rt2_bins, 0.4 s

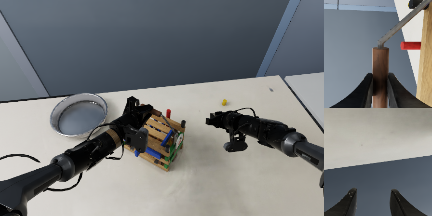R 454 -241 139, 75 24 -61, -13 97 21, 36. L 428 7 232, 66 -72 -20, -17 12 -98, 17. Camera 0 7 746, 65 -7 -76, -10 -99 0

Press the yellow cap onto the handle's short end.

0 145 105 116 108 135 97 166 128 128 128 128 128 128 246
